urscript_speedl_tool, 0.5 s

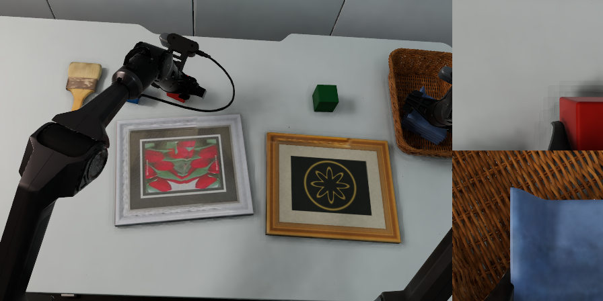R 555 812 480, 27 87 41, 84 0 -54, 99. L -68 814 540, 16 93 33, 91 0 -42, 49. Camera 852, 5 91 42, 100 -6 0

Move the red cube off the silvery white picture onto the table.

speedl(in_tool([0.000, 0.000, 0.000, 0.00, 0.00, 0.00]), a=5) # right
rq_move(0) # right
speedl(in_tool([-0.009, 0.002, 0.021, 0.00, 0.00, 0.01]), a=5) # left
rq_move(238) # left
